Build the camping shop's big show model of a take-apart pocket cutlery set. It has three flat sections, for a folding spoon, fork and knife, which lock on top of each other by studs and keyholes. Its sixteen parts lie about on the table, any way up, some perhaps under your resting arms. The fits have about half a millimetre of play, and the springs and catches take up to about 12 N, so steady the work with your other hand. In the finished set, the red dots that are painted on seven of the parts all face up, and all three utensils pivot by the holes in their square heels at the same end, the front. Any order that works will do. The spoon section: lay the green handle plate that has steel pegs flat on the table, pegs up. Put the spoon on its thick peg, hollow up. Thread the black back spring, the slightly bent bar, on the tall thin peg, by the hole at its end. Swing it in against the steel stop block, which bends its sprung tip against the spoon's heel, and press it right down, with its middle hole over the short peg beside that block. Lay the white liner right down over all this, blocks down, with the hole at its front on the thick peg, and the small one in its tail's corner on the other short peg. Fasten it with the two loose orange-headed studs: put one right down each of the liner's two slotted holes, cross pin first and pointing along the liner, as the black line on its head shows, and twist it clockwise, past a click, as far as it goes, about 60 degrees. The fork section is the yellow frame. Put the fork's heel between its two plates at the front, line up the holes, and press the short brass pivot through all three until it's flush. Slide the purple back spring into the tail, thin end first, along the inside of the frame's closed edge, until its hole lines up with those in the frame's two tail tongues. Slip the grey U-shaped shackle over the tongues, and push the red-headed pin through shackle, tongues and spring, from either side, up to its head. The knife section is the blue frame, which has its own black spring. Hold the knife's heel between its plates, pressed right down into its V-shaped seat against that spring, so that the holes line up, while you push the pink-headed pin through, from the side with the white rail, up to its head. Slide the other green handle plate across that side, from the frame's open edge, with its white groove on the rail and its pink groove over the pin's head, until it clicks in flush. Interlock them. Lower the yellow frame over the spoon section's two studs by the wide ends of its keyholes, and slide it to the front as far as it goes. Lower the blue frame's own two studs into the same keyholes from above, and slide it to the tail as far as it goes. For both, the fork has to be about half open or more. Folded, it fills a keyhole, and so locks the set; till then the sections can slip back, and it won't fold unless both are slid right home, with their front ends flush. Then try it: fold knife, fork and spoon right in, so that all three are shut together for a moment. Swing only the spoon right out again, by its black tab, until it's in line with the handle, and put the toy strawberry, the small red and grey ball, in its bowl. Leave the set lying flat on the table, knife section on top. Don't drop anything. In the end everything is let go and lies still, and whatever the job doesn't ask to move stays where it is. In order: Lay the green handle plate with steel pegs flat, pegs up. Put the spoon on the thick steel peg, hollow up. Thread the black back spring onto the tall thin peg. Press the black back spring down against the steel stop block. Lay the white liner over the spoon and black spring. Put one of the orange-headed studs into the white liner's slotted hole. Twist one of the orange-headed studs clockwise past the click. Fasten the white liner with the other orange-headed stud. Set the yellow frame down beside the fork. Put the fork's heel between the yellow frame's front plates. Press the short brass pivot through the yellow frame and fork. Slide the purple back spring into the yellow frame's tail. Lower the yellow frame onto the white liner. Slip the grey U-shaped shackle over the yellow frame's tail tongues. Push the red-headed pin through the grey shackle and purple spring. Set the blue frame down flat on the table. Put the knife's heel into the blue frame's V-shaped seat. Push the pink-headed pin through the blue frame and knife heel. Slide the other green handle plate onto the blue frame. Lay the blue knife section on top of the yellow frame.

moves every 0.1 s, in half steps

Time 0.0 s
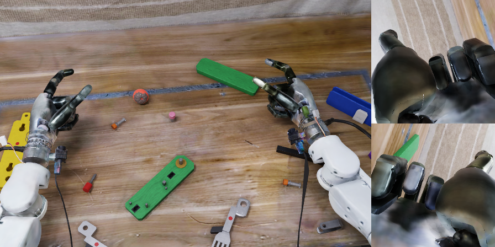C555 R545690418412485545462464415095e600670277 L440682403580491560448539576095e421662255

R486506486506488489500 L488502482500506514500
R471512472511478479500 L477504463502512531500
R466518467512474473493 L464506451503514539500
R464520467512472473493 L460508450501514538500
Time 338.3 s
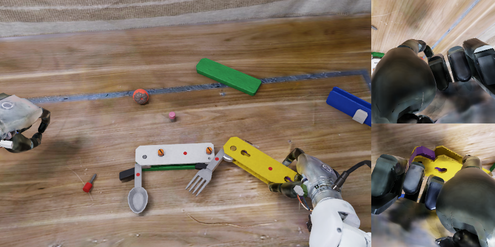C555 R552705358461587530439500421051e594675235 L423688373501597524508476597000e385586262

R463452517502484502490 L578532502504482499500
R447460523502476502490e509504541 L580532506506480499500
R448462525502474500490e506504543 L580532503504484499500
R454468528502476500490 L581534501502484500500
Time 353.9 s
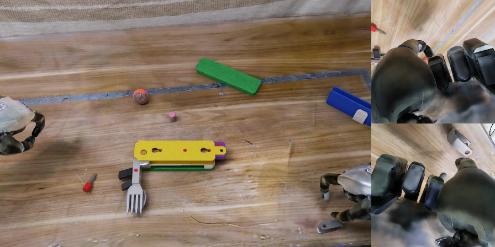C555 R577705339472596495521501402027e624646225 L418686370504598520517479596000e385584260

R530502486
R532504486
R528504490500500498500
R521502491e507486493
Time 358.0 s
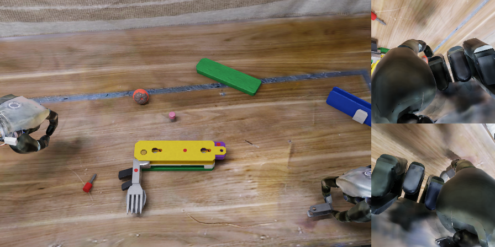C555 R577709341475597496517501402013e624648226 L427688372506598519510481598000e385585263

R456496530500502500490 L552510501495496495500
R450498540500506500490 L558512506495492493500
R433490550502504502490 L578514504495492493500
R454494528 L554510501497496496500
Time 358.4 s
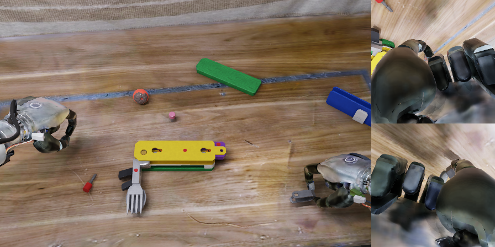C555 R569708348475597497514501401013e623653233 L437690373509598516504484599000e387585269

R456494530502502502490 L554508501497496496500
R450498540500506500490 L558510508497490494500
R435492550502506500490 L580512505497492492500
R454494530 L557508499497498496500
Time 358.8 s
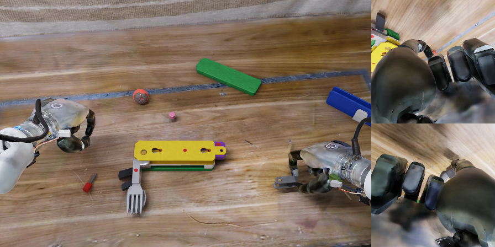C555 R560707356475597499509502400013e621657242 L447692374512598514497486599000e389586275

R454496528500502502490 L554508501497496496500
R450496540500504502490 L558510508497490494500
R437492550502504502490 L580512506497492494500
R458498529 L556508501
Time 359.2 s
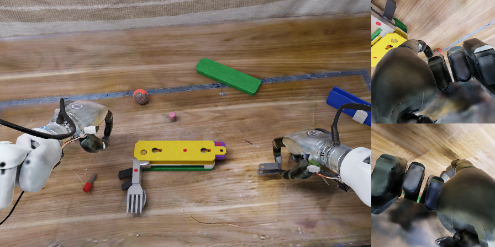C555 R552706364474597501506502400013e617662252 L457694375514598512490489599000e393588282

R456498528500504502490 L556506503497496496500
R450498540500506500490 L560510506495490493500
R435492550500506502490 L580510506497492492500
R454496528 L558506504499498494500
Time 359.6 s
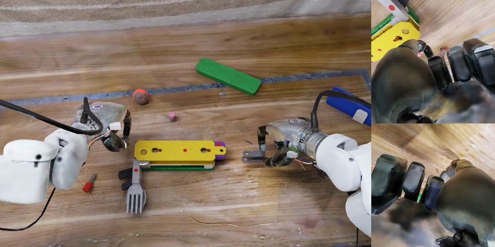C555 R543705371474597502502502400013e612666261 L468695376517598511483492598000e398592290

R463510519 L558508504499496496500
R467524520500502500490 L564512506497490494500
R461524521 L580510508497492492500e537544537
R472514510 L580510508495490491500
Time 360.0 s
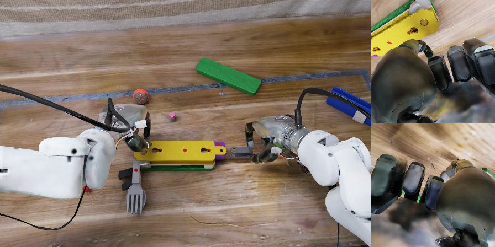C555 R537709375474597502501502400013e608668266 L479698377520597509477496597000e404598296

R487506504 L575510510495488491500
L571508509497492494500
L552506507499496496500
L532516504
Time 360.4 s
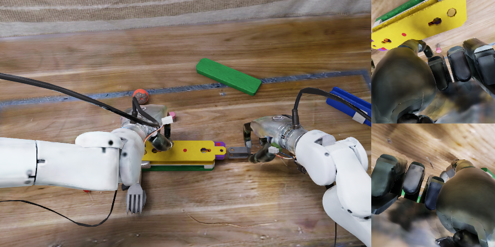C555 R537709375474597502501502400013e607669266 L490700378524597508471499596000e411604301

L520524505500498498500
L514528502
L512522502498498498500
L510516501
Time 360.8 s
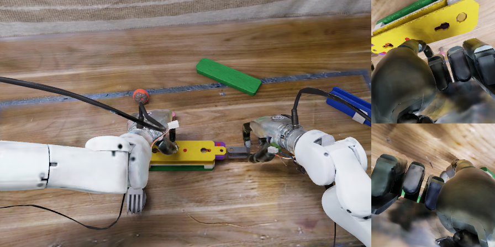C555 R537709375474596502501502400013e607669266 L493704378524597507470500595000e413608303

L506512503
L504512503
L502510502
L502510502
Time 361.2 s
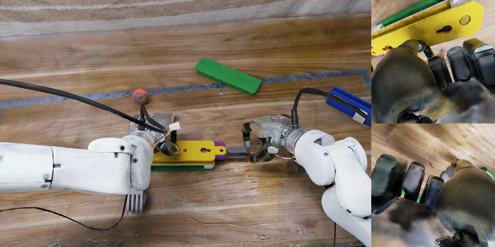C555 R536709375474596502501502400013e607669267 L493706379525597507470501595000e414609303

L500510500
L498512498
L498508498e499514496
L498506498
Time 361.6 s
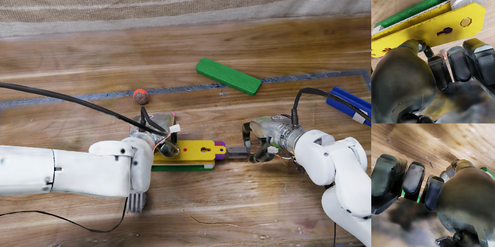C555 R536709375474596502501502400013e607669267 L493707379525597508470500595000e414610302

L499504496
L499504496
L499504496
L499504496
L499504496
L498504498
L498504498
L498504498
L498504498
L498504498
L498504498
R498500500500502500490 L498504498
L498504498
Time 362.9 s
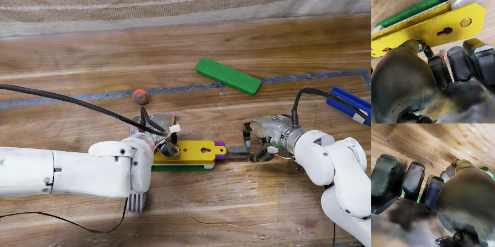C555 R537709376474597502500502400013e607669267 L493707379525597508470500595000e414611302

R494500497498502500490 L498504498
R494498497 L500504498
R492496497 L500504498
R492498497 L498504498
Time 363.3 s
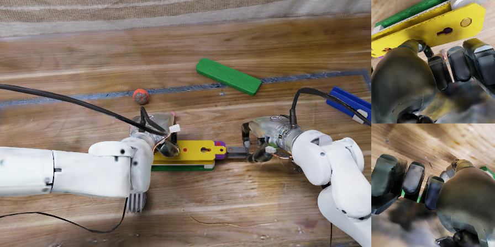C555 R536709375474597502499501400013e606669267 L493707379525596508470500595000e414611302

R492498499 L500504498
R492500499 L501504496
R492500499 L501504496
R492500497 L500504498
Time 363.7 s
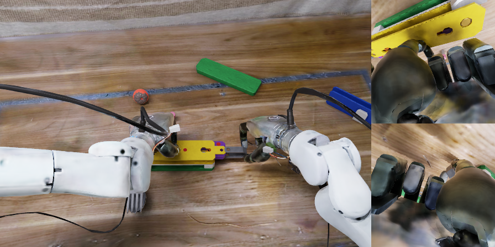C555 R534709375474597502499502400013e605670267 L493707379525596508470500595000e414611302

R496500497 L500504498
L501502496
L501502496
L498504498
L498504498
L501504496
L501504496
L501502496
L500502498
L500504498
L501504496
L501504496
L501504496
R494500501 L500502498
R488500500 L500502498
R488500502 L501504496
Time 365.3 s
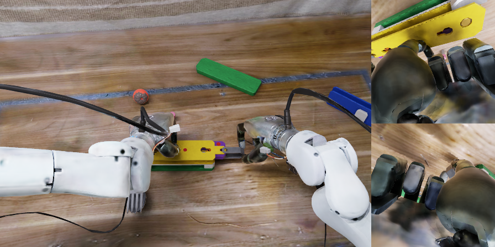C555 R533709375474597501500501400013e604670268 L493707379525596508470500595000e414611302

R488500502 L501504496
R486500502 L501504496
R488500502 L500502498
R494500501 L500504498
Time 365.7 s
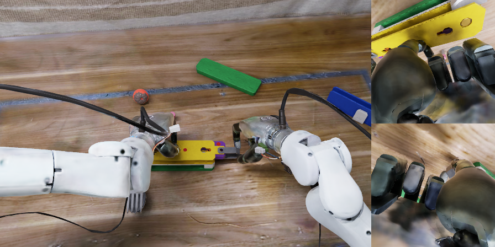C555 R530709375474597501500501400013e603671269 L493707379525596508470500595000e414611302

L501504496
L499504496
L501502496
L501502496
L500504498
L500504498
L501504496
L501502496
L501502496
L498504498
L500504498
L501504496
L501504496
R500500502 L501502496
L501502496
L500504498
L500504498
L501502496
L501502496
L501504496
L500504498
L500504498
L501504496
L501502496
L501502496
L500504498
L500504498
R500500500500500500514 L501502496
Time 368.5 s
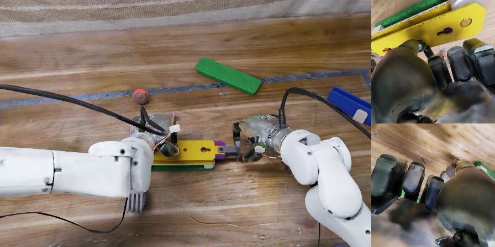C555 R531709375474597501500501400013e603671269 L493707379525596508470500595000e414611302

R500500500500500500512 L501504496
R500500500500500500509 L501504496
L501502496
L500502498
L500504498
R506474499 L501504496
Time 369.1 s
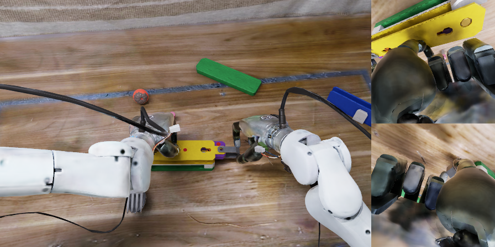C555 R530709375474597501500501400020e603671269 L493707379525596508470500595000e414611302

R512454500 L501502496
R518442504 L501502496
R513460506 L500504498
R508482503 L500500498
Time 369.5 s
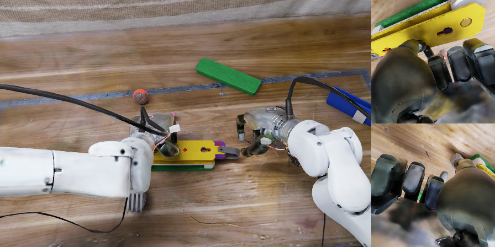C555 R532701375474597501500501400020e604670271 L493707379525596508470500595000e414611302

R504496501 L502496500
R504498501 L502486500
R504498501 L500476500
R504500501 L502472502
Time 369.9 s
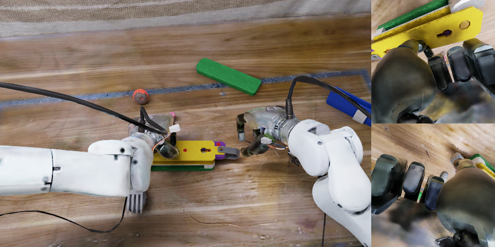C555 R532701375474596501500501400020e604669271 L493707377524597506470502595000e413610302

R504500501e511492506 L505466511
R504498501e511490506 L506464515
R502498500 L506464515
L504464513
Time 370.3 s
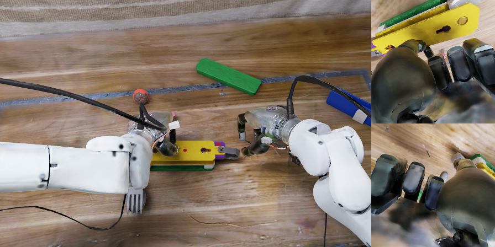C555 R533701375474597501500501400020e605669272 L493704377524597506470502595000e413608302

L506466513
L506472515
L506476515
L504480513
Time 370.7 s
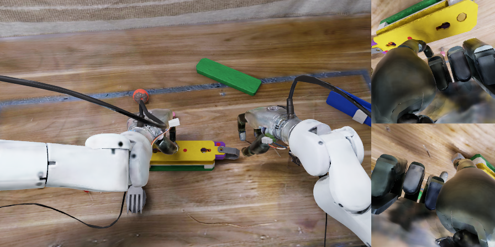C555 R533701375474597501500501400020e606668272 L493702377524597506470502595000e412607302

L504480513
L507482511
L507482511
L507482511
L507482511
L506482513
L505484511
L503490506
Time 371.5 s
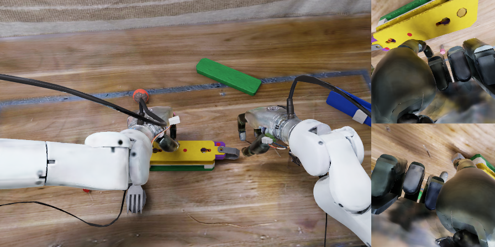C555 R533701375474597501500501400020e606668272 L493701378525597507470501595000e412606302

L503492504
L501494506
L501494506
L501494504
L501494506
L501494506
L501494504
L501494504
L501494506
L501494506
R474496495503492496500 L471488502504504503500
R449492489505482493500 L444484499507510507500
R436488483505476491500 L422484496507510509500
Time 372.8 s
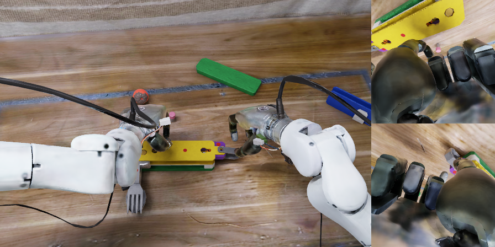C555 R527700374477597502507503400020e605668274 L487699378523597508475498597000e408603299

R438490484505476491500 L420484494505510509500
R437490486507476491500 L420482494505510507500
R438492484505476491500 L420482495507510507500
R436496483505476491500 L418484493507510509500
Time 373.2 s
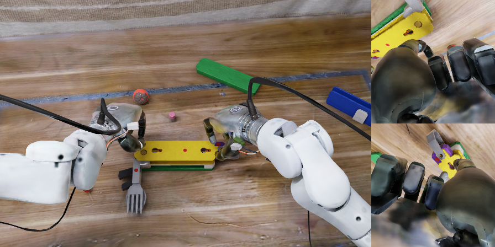C555 R515698371483599503524507403020e602667281 L473696376518598511483492598000e399596291

R435496485505476493500e489490541 L418486493505512509500
R436500483505478493500e487488541 L422484494505512507500
R439500486507478491500 L416484497505510509500e462484438
R436504483505476491500 L414484497507508509500e464488437
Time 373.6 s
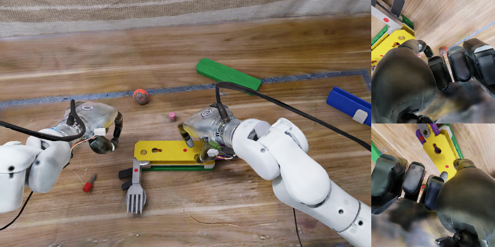C555 R504697368487599504537509407020e600666287 L461694374515598512493489599000e392592281

R436504483505476491500 L416484497507508507500
R437504486505476491500 L418484495505510507500
R435506485505476491500 L416482497505510507500
R437508486505478491500 L415482499507508507500
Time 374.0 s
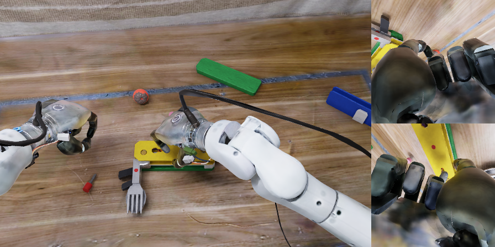C555 R490698365493600507554510416020e593665294 L445691372511598515502485599000e387590269

R437508486505478491505 L415482499507508509500
R438508484505476491505e468486540 L418482497507510509500
R439508486507478491500e468484540 L419480499507510507500
R437508486507478491500 L415482499507508507500
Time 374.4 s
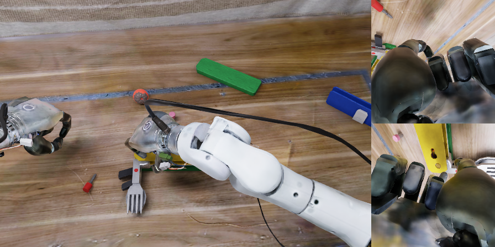C555 R478699362498599511567509426024e587663301 L431689371507598518512481598000e385589261

R434510483506476489500 L416482497507508509500e497484479
R437510486506476489500 L420482497507510507500e500482486
R437514488508476489500 L447486501503506506500
R433518485508476489500 L475490507
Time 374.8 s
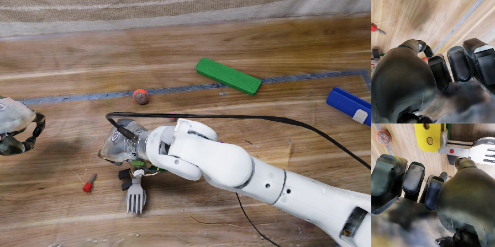C555 R465701359503599515579507439024e578661308 L419686370504598521517479596000e384587258

R441518486505478491500 L497494504
R443518488505478491500
R443522488505478491500
R441518486505478491500 Le503490508
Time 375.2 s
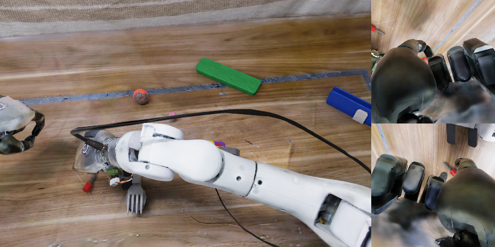C555 R454703356505598519587505451024e569658312 L418686370504598521517479596000e384587258

R469514494503488494500 Le503488508
R476512497503492494500
R474514497503490494500 L497498504
R469510492503488496500 L497498504
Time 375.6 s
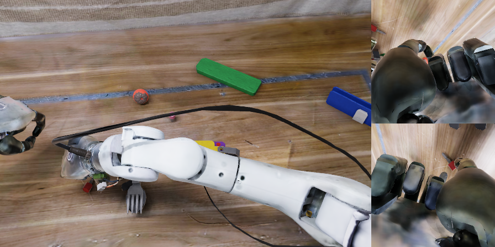C555 R447706355507597522591503460024e562655314 L419686370504598520517479596000e384586259

R478510497503492496500
R482508496503494496500
R482506496503494496500
R484506496502494498500
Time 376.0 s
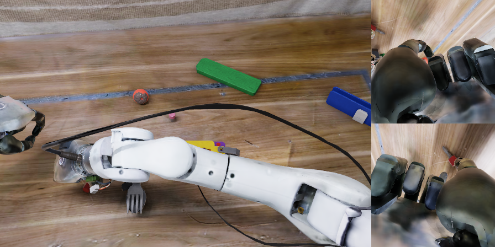C555 R443707354508597524593501463024e559654315 L419686370504598521517479596000e385586259

R484506498502494498500
R486506496500494498500
R488502498
R494502499
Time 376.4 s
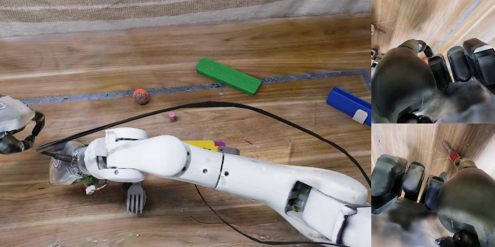C555 R441708353508597524594501466024e557653316 L418686371504598521517479596000e385586259

hold
hold
hold
hold
hold
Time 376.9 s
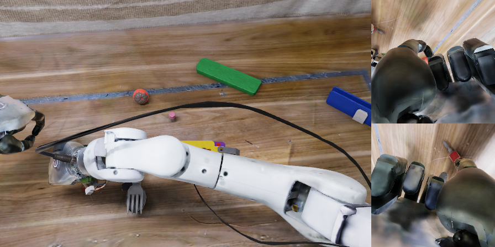C555 R441708353508597524594501467024e556653316 L418686371504598521517479596000e385586259

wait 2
R501518504500502498500
R505536507500504498500
R507550507500506498500
R509552505500506498500
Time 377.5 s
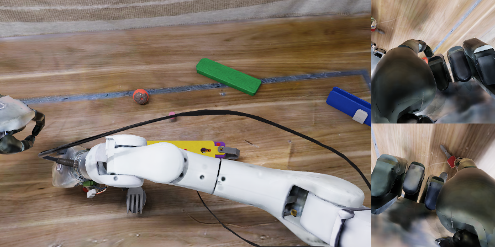C555 R441715355509596525593500464024e556654314 L418686371504598521517479596000e385586259

R506532503
R504520501
R499514504
R502512502500502500474
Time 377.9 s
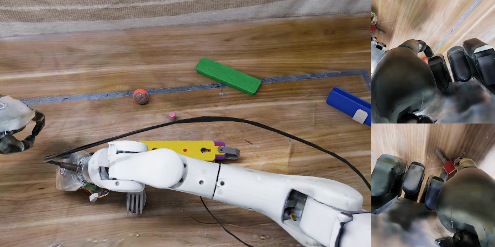C555 R442719355510596525593500463018e556655313 L418686371504598521517479596000e385586259

R502506500498502500474
R500502500498500500489
R500502500500500500489
R502502500500500500489
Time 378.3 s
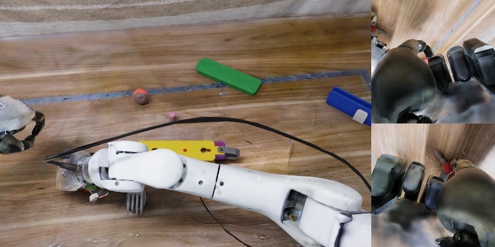C555 R442719355510596525593500463013e556655314 L418686371504598521517479596000e385586259

R502474500
R502446498
R499450506
R499476508
